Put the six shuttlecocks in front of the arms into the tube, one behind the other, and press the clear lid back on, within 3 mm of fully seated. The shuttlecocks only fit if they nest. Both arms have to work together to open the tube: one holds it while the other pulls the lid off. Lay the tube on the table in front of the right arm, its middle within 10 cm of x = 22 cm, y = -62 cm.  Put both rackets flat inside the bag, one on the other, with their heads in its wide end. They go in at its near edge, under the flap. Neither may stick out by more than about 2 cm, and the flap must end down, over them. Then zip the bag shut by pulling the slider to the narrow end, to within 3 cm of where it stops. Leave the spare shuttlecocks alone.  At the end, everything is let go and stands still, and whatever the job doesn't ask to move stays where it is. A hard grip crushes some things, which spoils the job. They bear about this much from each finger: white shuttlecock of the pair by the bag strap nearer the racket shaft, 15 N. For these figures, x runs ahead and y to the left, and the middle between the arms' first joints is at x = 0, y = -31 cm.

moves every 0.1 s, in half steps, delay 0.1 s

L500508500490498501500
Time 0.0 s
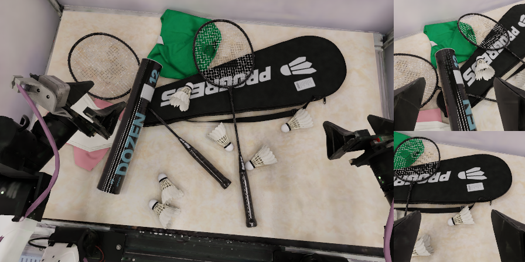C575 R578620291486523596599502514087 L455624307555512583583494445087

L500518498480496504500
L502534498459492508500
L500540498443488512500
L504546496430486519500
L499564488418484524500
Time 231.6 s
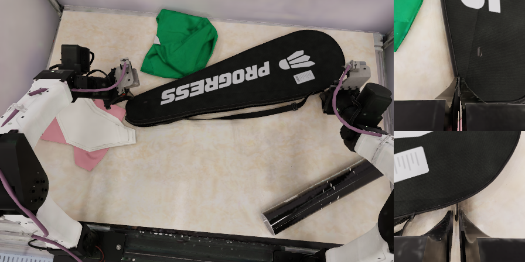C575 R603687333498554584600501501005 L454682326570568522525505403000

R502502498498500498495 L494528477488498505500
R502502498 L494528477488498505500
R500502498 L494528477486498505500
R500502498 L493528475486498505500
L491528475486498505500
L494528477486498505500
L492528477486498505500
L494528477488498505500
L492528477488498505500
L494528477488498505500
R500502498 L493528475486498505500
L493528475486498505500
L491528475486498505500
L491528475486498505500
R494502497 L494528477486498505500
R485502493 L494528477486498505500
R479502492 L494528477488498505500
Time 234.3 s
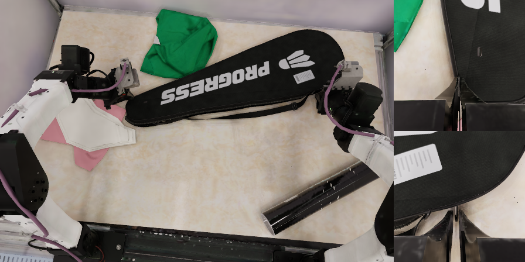C575 R599687333501555584600499500005 L454682326570568522526506403000

R485502491 L492526477488498505500
R487502491 L492526477486498505500
R491502493 L492528477486498505500
R495502494 L494528477486498505500
R499502494 L492526479488498505500
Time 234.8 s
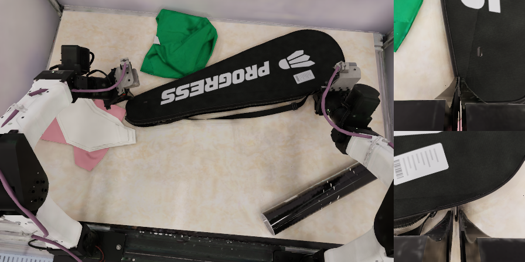C575 R597687332500554584600499500005 L454682326570568522526505403000

R499502494 L492526479488498505500
R500502496 L494526477488498505500
R500502496 L492528477486498505500
R500502496 L492528477486498505500
R500502496 L493528475486498505500
L492526477488498505500
R502502496 L492526477488498505500
L492526477488498505500
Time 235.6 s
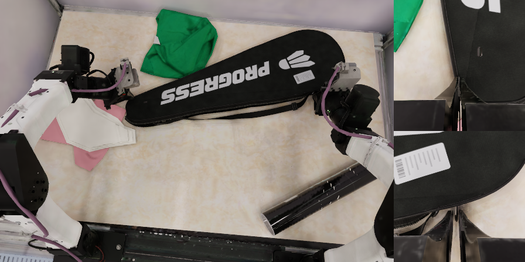C575 R597687332499554584600500501005 L454682326570568522526505403000

L492528477486498505500
L492528477486498505500
L491528475486498505500
L492526477486498505500
L492526477488498505500
R492502499 L492526479488498505500
R483502496 L492526479488498505500
R477502494 L492528477488498505500
R475502494 L492526477486498505500
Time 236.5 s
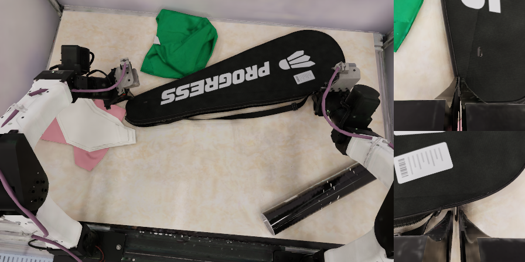C575 R596687332498554584600501501005 L454682326570568522526505403000

R474504497 L492528477486498505500
R478504500 L492528477486498505500
R480502500 L492526479488498505500
R480502500 L492526479488498505500
R478502500 L492526479488498505500
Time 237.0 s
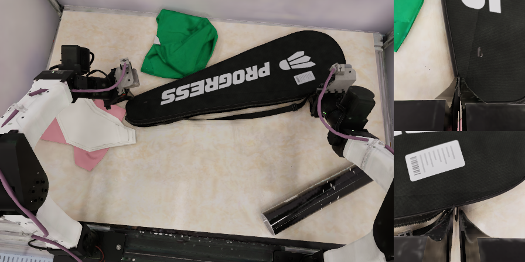C575 R593687330498555584600501502005 L454682326570568522526505403000

R484502500 L492528477488498505500
R490502501 L492528477488498505500
R494502503 L492528477486498505500
R496502504 L491528475486498505500
R496502504 L491526475486498505500
R498502504 L492526477486498505500
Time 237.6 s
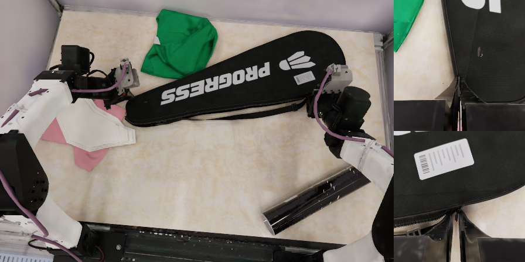C575 R590687330498555583600502502005 L454682326570568522526506403000

R498502504 L492526477486498505500
R501502506 L492526479488498505500
R503500506 L492526479488498505500
R505500506 L492526479488498505500
R503500506 L492526477488498505500
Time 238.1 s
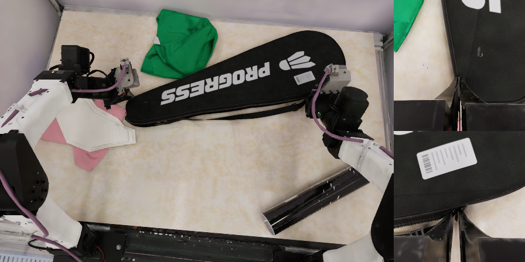C575 R590687330498555583600501501005 L454682326570568522526506403000

R503500506 L492526477488498505500
R503500506 L492526477486498505500
R484500502 L492528477486498505500
R466500497 L492526477486498505500
R439500492 L492526479488498505500
R416502484 L492526479488498505500
R403500477 L492526479488498505500
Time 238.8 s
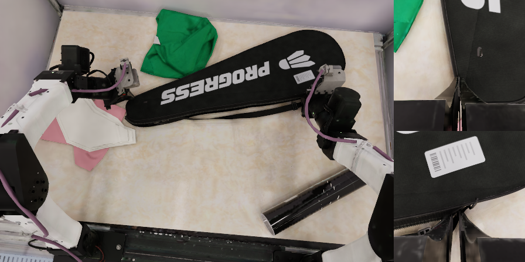C575 R586687330501554584600499500005 L454682326570568522526506403000

R397500476 L492526479488498505500
R397500476499500506495 L492526477488498505500
R397500476499500506495 L492526477488498505500
R399500476499500506495 L492526477486498505500
R399500476499500506495 L492526477486498505500
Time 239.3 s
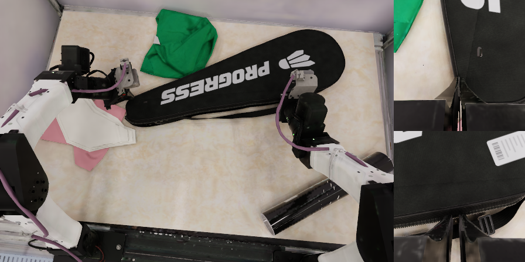C575 R568687326502554584600497500005 L454682326570568522526506403000

R401500478499500506495 L492526477486498505500
R401500478497500508495 L492526479488498505500
R401500478497500508495 L492526479488498505500
R402500480497500506495 L492526479488498505500
R400500480497500506495 L492526477486498505500
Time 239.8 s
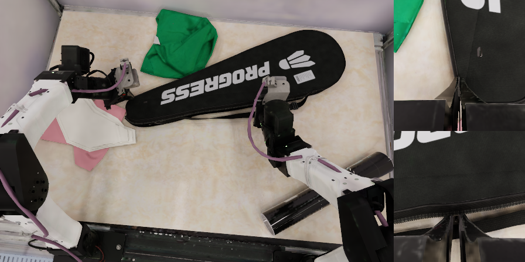C575 R550687322502553585600497500005 L454682326570568522525506403000

R400500482497500506495 L492526477486498505500
R400498482497500506495 L492526477486498505500
R400500482495500507495 L492526479488498505500
R400498482495500507495 L492526479488498505500
R398498482495500507495 L492526479488498505500
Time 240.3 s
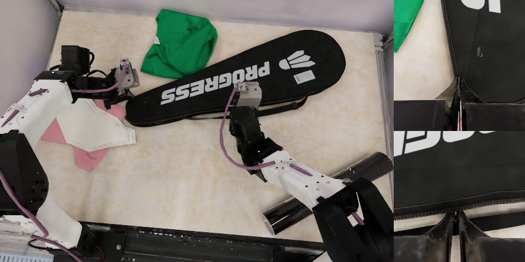C575 R532687319501553585600498500005 L454682326570568522525506403000

R398498482495500507495 L492526477486498505500
R398498482495500507495 L492526477486498505500
R400498484497500506495 L492526477486498505500
R400498484497500506495 L492526479488498505500
R400496484497500506495 L492526479488498505500
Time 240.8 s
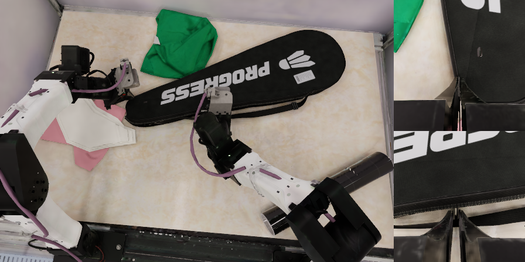C575 R513687315501553585600497500005 L454682327570568522525506403000

R398496484495500507495 L492526479488498505500
R398496484495500507495 L492526477486498505500
R400496484495500507495 L492526477486498505500
R402496484497500508495 L492526477486498505500
R402496486497500508495 L492526479488498505500
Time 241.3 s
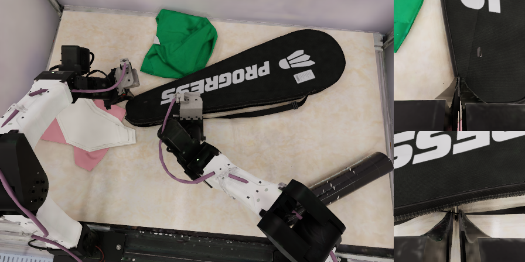C575 R495687311501553585600497500005 L454682327570568523525506403000

R402496486497500508495 L492526479488498505500
R400496484495500509495 L492526479488498505500
R404496485495500509495 L492526477486498505500
R412494489495500507495 L492526477486498505500
R439496494497500506495 L492526477486498505500
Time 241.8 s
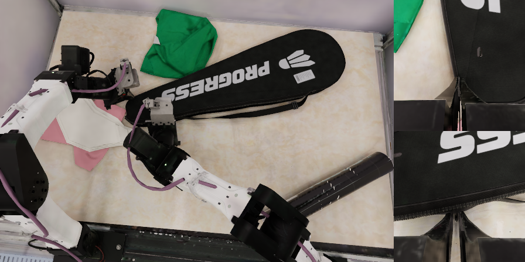C575 R476687307501553585600498501005 L454682327570568523525506403000

R451494497497502506495 L492526479488498505500
R462494498497502506495 L492526479488498505500
R468494501497502506495 L492526479488498505500
R472494501497502506495 L492526477486498505500
R476494502497502506495 L492526477486498505500
